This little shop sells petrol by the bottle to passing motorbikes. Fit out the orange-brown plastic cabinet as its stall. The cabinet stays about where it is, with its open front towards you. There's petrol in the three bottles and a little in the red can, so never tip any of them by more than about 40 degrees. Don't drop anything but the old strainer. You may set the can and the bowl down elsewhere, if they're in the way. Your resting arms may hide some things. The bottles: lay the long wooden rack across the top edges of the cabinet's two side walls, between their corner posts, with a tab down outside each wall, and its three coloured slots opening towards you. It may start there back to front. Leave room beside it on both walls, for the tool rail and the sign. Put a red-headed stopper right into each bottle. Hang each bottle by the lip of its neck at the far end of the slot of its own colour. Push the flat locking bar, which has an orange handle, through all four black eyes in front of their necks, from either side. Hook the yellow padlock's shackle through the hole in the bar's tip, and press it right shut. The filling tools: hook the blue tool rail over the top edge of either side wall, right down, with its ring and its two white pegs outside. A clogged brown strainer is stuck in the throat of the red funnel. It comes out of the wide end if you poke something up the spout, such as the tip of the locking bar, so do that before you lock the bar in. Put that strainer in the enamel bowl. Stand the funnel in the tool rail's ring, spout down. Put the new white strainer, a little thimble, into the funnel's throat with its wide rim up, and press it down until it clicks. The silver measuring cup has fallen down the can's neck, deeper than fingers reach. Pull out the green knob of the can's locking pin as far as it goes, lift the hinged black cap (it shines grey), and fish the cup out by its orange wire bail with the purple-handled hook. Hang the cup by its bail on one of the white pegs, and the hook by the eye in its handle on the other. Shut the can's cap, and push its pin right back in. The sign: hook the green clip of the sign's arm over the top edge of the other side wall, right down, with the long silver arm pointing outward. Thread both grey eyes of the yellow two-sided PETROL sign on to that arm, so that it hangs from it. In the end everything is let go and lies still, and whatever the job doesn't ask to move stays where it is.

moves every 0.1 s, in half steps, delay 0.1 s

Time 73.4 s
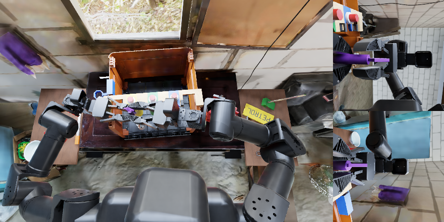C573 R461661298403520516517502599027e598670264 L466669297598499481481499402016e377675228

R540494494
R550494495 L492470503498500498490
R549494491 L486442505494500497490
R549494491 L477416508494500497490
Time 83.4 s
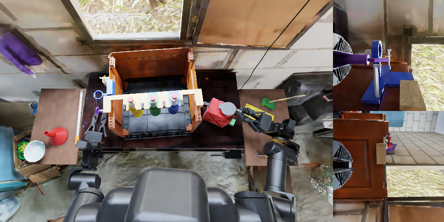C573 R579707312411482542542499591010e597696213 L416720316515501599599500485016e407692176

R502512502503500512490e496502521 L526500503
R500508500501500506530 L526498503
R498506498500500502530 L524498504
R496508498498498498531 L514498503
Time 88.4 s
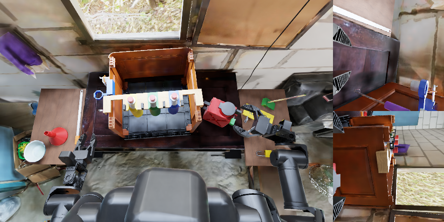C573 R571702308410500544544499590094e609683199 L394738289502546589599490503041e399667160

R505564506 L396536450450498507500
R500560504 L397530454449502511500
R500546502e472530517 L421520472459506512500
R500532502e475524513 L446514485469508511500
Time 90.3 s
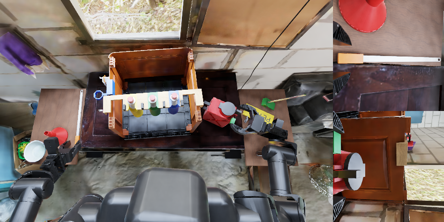C573 R573717313410500544544499590094e602692209 L370754283498580560600500504046e380659175

R508502519 L500520516
R506502516 L499508508498500500460
R503502512 L498502504498502500460
R503502506 L498500502500500500464
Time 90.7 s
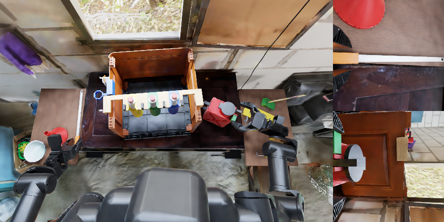C573 R575717316410500544544499590094e602692213 L370758286498580559600499504028e379661179

L496500500500500502482
R505500487 L496500500500500502482
R509498473 L498500500500500500482
R533498465 L500482502
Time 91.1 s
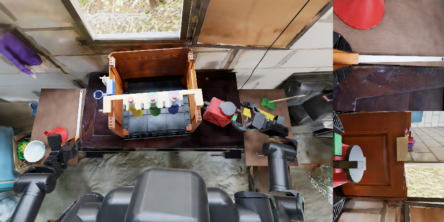C573 R575717315410500544544500590094e602692213 L370758286498580559600500504020e379661179

R554498462 L500464502
R553504483498498478500 L498454502
R538510500498498456500 L496454502
R540508516500492440487 L486452516497518508490
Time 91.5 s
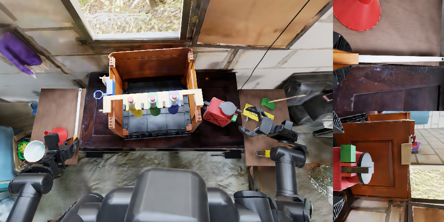C573 R584718310410510543543496590094e607688210 L370752286498581559600499504020e378658178

R546518517499488434487 L473448529491536515490
R557516524501488432475e541448524 L456432545490546521490
R561518524501486432480e533454527 L447426548490550521490
R567516527503486433474 L445420548490554521490
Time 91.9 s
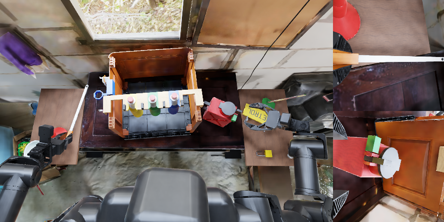C573 R594723313422552536529478593075e616677212 L365740292505584553597508477020e372650184

R569516529503486433482 L446422542490552523490
R569520525503486435477 L452420537490552523490
R571518527503486435484 L457420531490554523490
R575520527503486435480 L458416526491556527490
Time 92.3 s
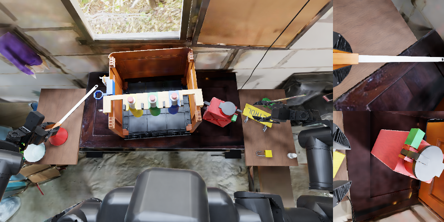C573 R609727319453582532506467594048e622667217 L356725299511590543578519440020e367642194

R575518528506486437486 L460416522491558527490
R577518528506488439491 L464410518491558529490
R579516530504488439500 L463408512491554533490
R582514532506490441500 L471404507492554537490
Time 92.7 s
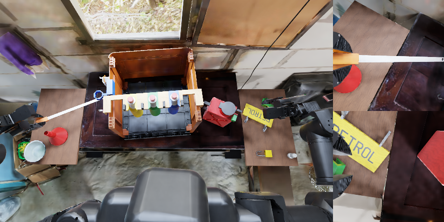C573 R626732325492594533481466592032e624661221 L349707302508595530541525412020e366638200

R580514536508490445500 L474400503492554537490
R559514526508494457500 L478396498492550541490
R538512520507496469500 L479394494495546545490
R515508509503498486500 L489390489497544549490e501482492
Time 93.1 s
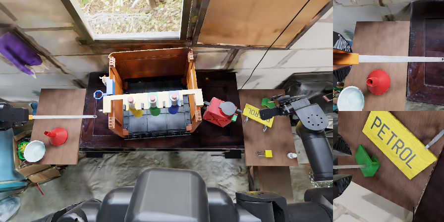C573 R641734331524589538465471589032e624661224 L344688301490597522497522403020e365637203

R502504502 L490388485499542552490e502480484
L493390475500536558490
L497392470502530560490
L505394467508524561490
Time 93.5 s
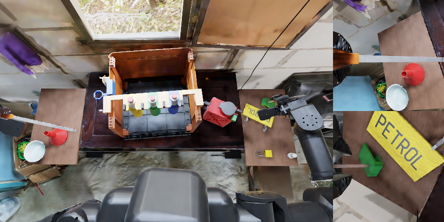C573 R642735332527588539463472589032e624661224 L342666297460588527463512408020e366634199

L505398465512520563490
L508430475511514551490
L507460485510506537490e515492454
L505486493506502519490e511488473
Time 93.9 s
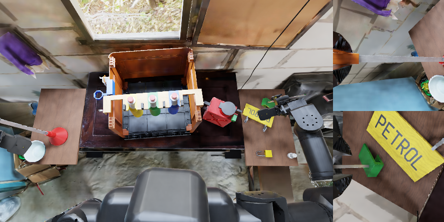C573 R642735332527588539463472589032e624661225 L342649291434564539450501413020e368635190

L502498496501502506490
hold
hold
hold
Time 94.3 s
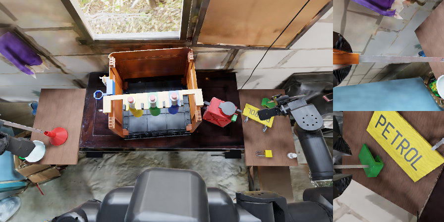C573 R643735332527588539463472589032e623662225 L343649291431560541449500414020e369633187

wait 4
R505520512 L502512500
R510540523500496500500 L502524502
R513552527 L504534502
R519548526 L504536502
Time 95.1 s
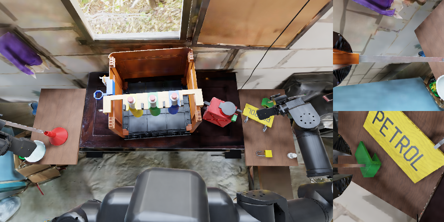C573 R644740334526588539462472588032e621665228 L342651291431560541449500414020e370634186

R512534519 L504538500
R507520509 L504540500
R505506506500500498468 L504540500e505492489
R502502502500500500468 L504540500e503492492
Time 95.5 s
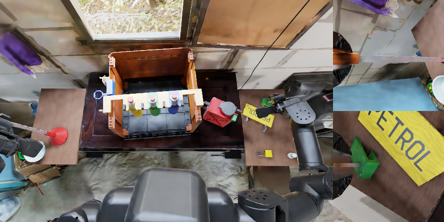C573 R646747338526588539462472588027e618669233 L343658291431560541449500414020e371634184

R500500500500500500478 L502540498
R502500500500500500494 L502540500
R502500500500500500494 L502540500
R500500500500500500494 L504544500
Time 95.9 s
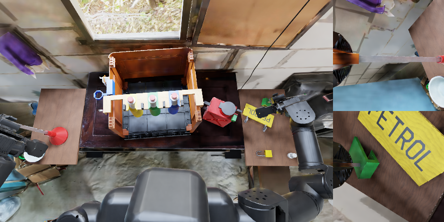C573 R646747338526588539462472588006e618669233 L342665291431559541449500414020e371634183

R500482500 L504526498
R500466500 L504510498
R504452502 L502474500
R502452502 L502444502
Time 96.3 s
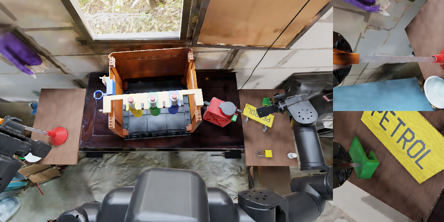C573 R646743337526588539463472589006e619667233 L343669291431560540449500414020e372634182

R470448499499498510494 L498424504
R439442498498496520494 L498424504
R408432503501494528494 L498426502
R388430505501492532494 L498426502
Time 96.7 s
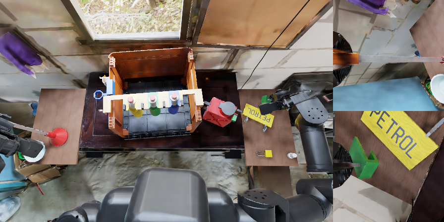C573 R637733337516591538465470589006e621664231 L343656290431561540449499414020e370633185

R378428508503490532494 L498424502
R378428510505488532494 L500424504
R376428511508488535494 L507444493508496483490
R379428512508488535494 L514462480512494465490e508482483
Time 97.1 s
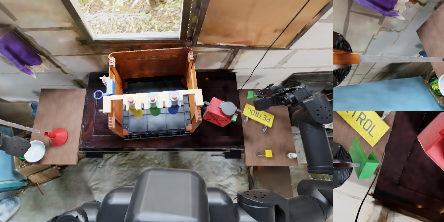C573 R612719338490591539468460586006e621664230 L344642290433562540449501414020e369631188

R381426512508488535494 L521474466517490450490e516482460
R379422514510488535494 L528484459520488440490
R381418512512488535494e476536519 L532500463519490434490
R378418510512486537494e472540521 L533510468517492432490
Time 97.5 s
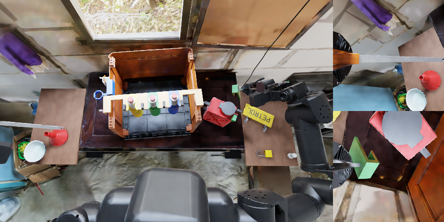C573 R587705340464583541473448581006e619668232 L350639284458578546460530413020e372629183

R381414512512486539494 L532530479511492431490e520502464
R387412516512486537494 L531542489509492429490e517500468
R387414512512486537494 L530564499501494430490
R382418506510486537494 L531576509495496428490
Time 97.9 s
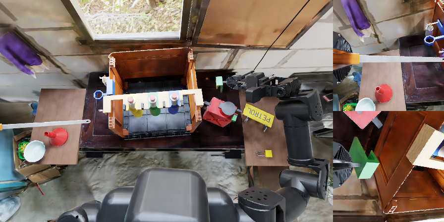C573 R562688342438567542482436575006e613675237 L358645281499585552485551415020e374631177

R404446502507488529494 L529588527485498433490
R426474500506490521494 L526596542480498438490
R464492498503496512494 L524604554468502447490
R488498497 L516606561461504454490
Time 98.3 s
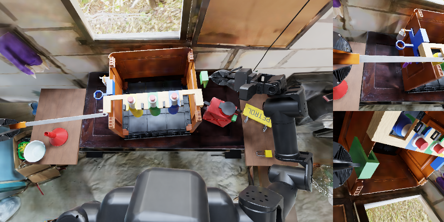C573 R545679343424552540489430571006e607681241 L364662287538582543509543410020e371633186

L515600569456508466490
L509594569451510477490
R502496502 L510564555458510486490
R502496502 L508542537467508493490
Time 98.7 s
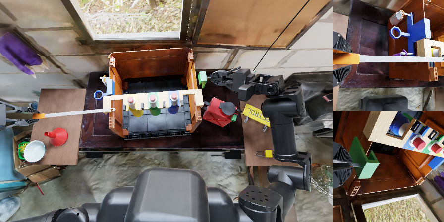C573 R544679343423551539490430571006e606681241 L367680300558580514509511401020e364635211

L502518518484502498490
L501508506494500499490
L498502498
hold
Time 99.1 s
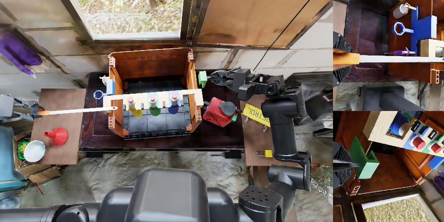C573 R544679343423551540490430570006e606681241 L368684303560580505507501400020e364636223

hold
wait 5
R489510495
R477518490502498500494
R471526487
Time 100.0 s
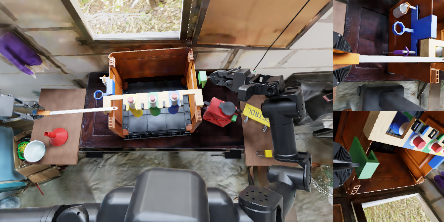C573 R543679343424550540490429570006e606682241 L368684303560580504507500400020e365636223

R471528487
R479530490
R487530495
R492534497
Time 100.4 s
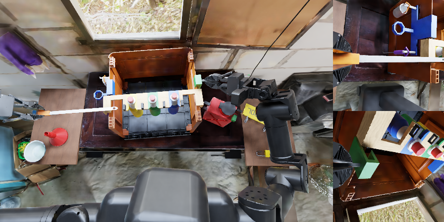C573 R539684341423550540490429569006e605684239 L368684303560580504507500400020e365636223

R494536499
R494534497
R496528498
R496518498
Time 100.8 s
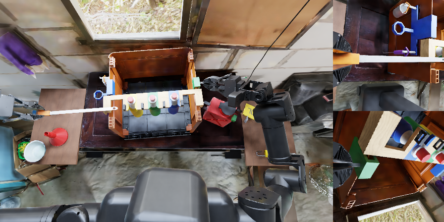C573 R539689341423550540489429569006e604685238 L368684303560580504507500400020e365636223

R496510498
R496504498
R496504496
R498504498
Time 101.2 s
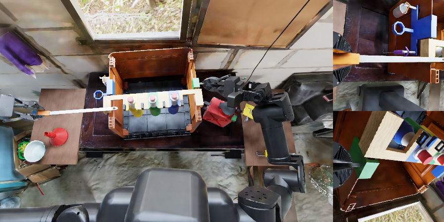C573 R538691341423550540489429569006e604686238 L368684303560580504507500400020e365636223

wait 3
R498506498
R498510498
R500510500500498500520
R500504500500498500520
R500500500498500500517
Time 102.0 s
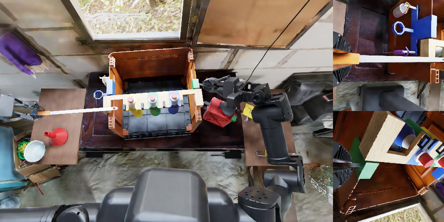C573 R538692341423550539489429569013e604686237 L368684303560580504507500400020e365636223

R500500498498500500507
R519486488
R540472478
R556464474
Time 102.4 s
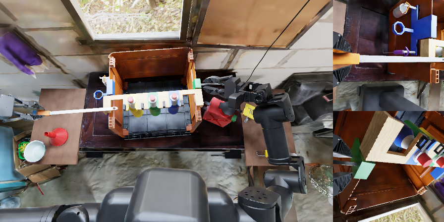C573 R540691339423550539489429570025e605685236 L368684303560580504507500400020e365636223

R555462472
R531482467489496513495
R508502461479492526495
R498530444465488536484
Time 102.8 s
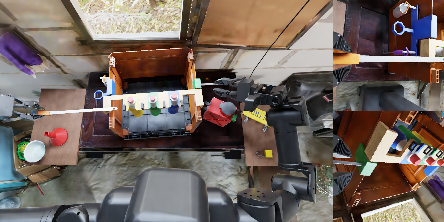C573 R548685333419547535492432573023e609683232 L368684303560580504507500400020e365636223

R497538430462486540486
R498536444469492533490
R498524460479496528500
R498508480489498515500
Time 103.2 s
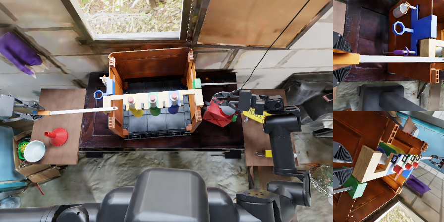C573 R547690321406530519501449586007e607687227 L368684303560580504507500400020e365636223

R501506494
Re494506497
Re494506497
hold
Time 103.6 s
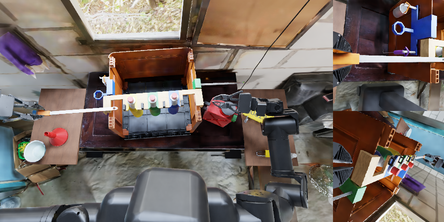C573 R547691320405526518503452588006e605688225 L368684303560580504507500400020e365636223

hold
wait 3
R484500500 L510504503
R468500501 L522506504
R460500500 L528506503
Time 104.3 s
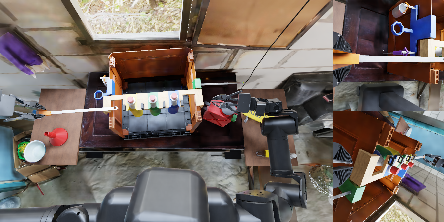C573 R545691320405527518503452588006e605689225 L370684304560580504507500400020e364636223

R460500500 L528504501
R472500499 L530502501
R482500498 L532500501
R488500499 L520498502
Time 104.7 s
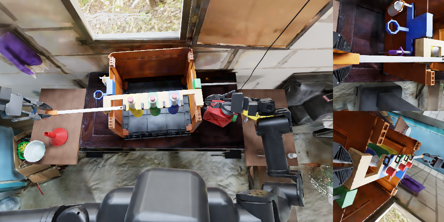C573 R539691320405527518503452588006e603690226 L376685304560580504507500400020e364636221

R488500499 L506498501
R492500499
R496500498
hold
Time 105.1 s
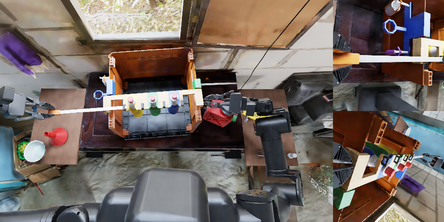C573 R537691320405527518503452588006e603690226 L378685305560580504507500400020e364636220

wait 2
L516500500
L534500503
L545500503
L545500503
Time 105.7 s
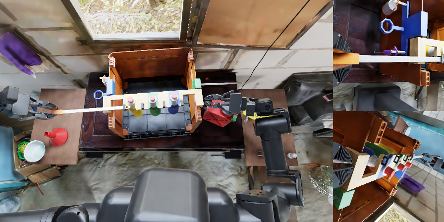C573 R537691320405526518503452587006e603690226 L382685305560580504507500400020e364636219

L544500501
L545498503
L545498503
L545498503
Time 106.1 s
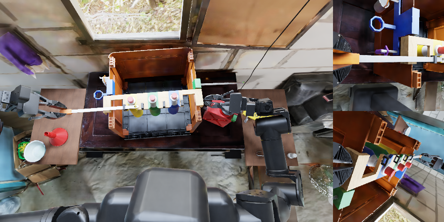C573 R537691320405526518503452588006e603690226 L391685306560580504507500400020e364635217

L544498501
L545498503
L545498503
L547498503
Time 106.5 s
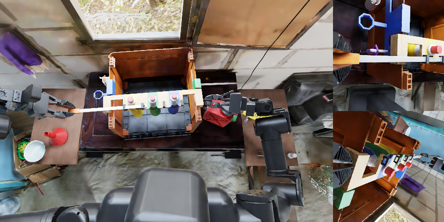C573 R537691320405526518503452588006e603690226 L400685306560580504507500400020e364635217

L549498503
L547498503
L547498503
L547498503
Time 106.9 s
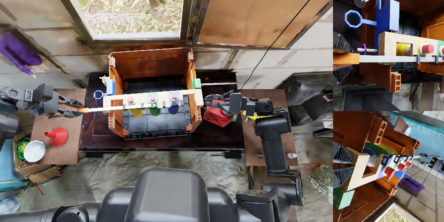C573 R537691320405526518503452588006e603690226 L409685307560580504507500400020e364635218

L547498503
L547498503
L528498503
L510498501
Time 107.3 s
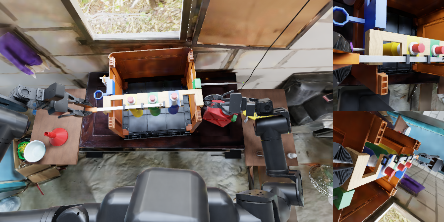C573 R537691320405526518503452588006e603690226 L417685307560580504507500400020e364635220

hold
hold
L514498501
L526498501
L539498504
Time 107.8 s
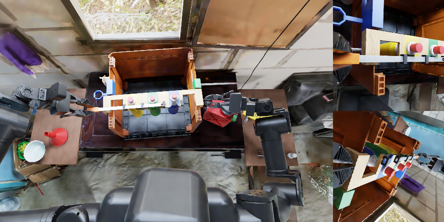C573 R537691320405526518503452588006e603690226 L419685308560580504507500400020e364635221

L543498504
L545498503
L545498503
L545498503
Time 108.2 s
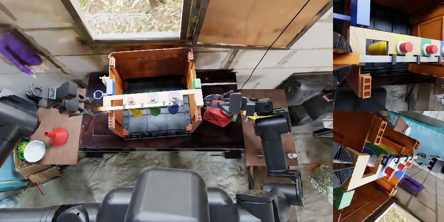C573 R537691320405526518503452588006e603690226 L428685308560580504507500400020e365635224

L545498503
L545498503
L545498503
L543498504
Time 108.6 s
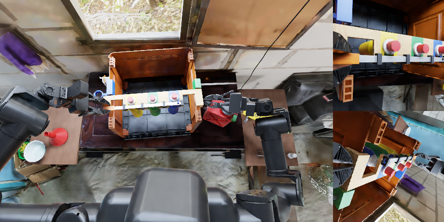C573 R537691320405526518503452588006e603690226 L436685309560580504507500400020e365635228

L543498504
L532498503
L520498502
L514498501
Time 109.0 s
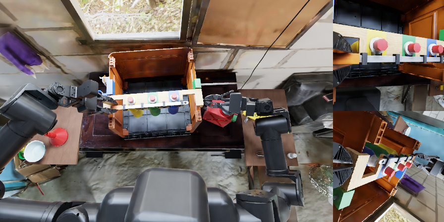C573 R537691320405526518503452588006e603690226 L443685309560580504507500400020e366635233

L514498501
L510498501
L510498501
L508498501
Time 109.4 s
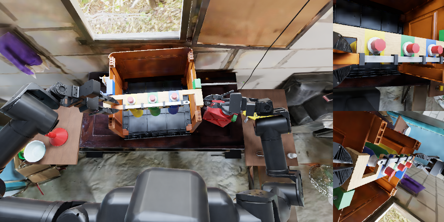C573 R537691320405527518503452588006e603690226 L444685310559580504508499400020e366635234

L508498499
L508496499
L508496501
L508498501
L508498499
L508496499502502500514
L508496499502502500514
L508498499500502500512
L500500502500500500505
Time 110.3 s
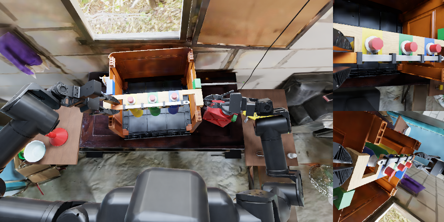C573 R537691320405527518503452588006e603690226 L446685309559580504507500400029e366635234

R524500502 L484478502
R551500503 L466456499
R569500511 L456444504
R570496513 L456444504
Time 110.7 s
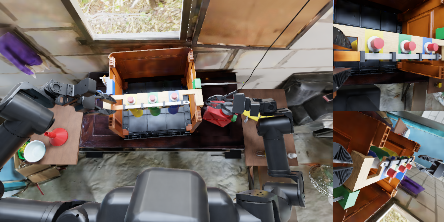C573 R543692319405526516502452588006e604689225 L442679308560580503506499400032e366635231

R576508496501506488500 L448474501514484497500
R586520479499510474500 L440504500525470493500
R591540448494514462500 L428544485529462491500
R589554427492516459500 L421570478531458489500
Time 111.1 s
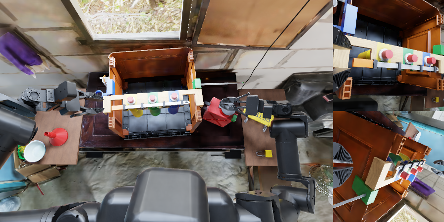C573 R558695316410538520500453588006e609684220 L431675309560576523521513403032e365634216

R588562417488514461511 L415586471531456487500
R588564415486514463511e509474407 L417590470531456487500
R594566416484514463520e497480412 L418590468529454487509
R596564418484516465515 L418586468529452485509e543526409
